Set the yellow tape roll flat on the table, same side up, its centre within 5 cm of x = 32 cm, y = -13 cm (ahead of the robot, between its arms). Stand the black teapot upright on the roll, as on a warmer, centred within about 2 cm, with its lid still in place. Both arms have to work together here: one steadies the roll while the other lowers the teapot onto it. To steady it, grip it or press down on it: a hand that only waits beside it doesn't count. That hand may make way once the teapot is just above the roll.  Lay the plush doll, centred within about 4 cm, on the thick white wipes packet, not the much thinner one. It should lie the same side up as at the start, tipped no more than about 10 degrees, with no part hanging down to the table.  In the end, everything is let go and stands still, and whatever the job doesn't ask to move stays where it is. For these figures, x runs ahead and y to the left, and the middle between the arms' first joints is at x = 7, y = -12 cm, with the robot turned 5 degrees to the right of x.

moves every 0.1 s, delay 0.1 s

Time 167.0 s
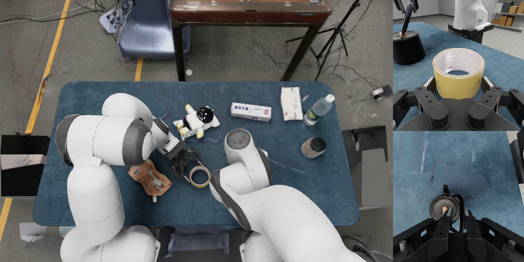C567 R543747312513599498475501403018e556611225 L498774311567542439433500426079e446637302

R504494520503500514500 L500502500
R500497511502500509482
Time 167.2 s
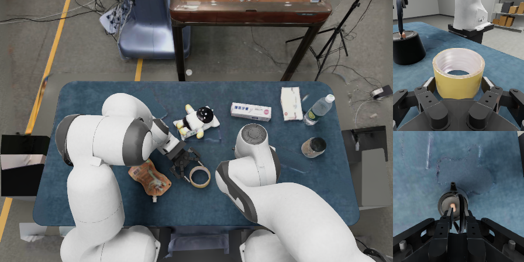C567 R545746315505600499475501403018e557611225 L498774311567542439433500426079e446637302

R498500503500500504482
R496500499500500500485
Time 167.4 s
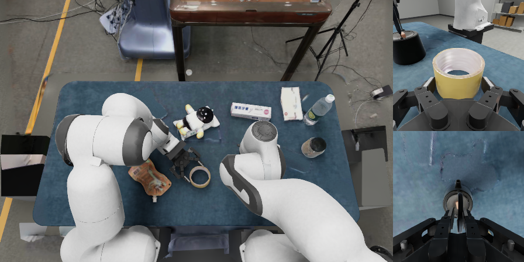C567 R545746317500600500475500403007e559610226 L498774311567542439433500426079e446637302

R497499500500500500493
R498499500500500500493
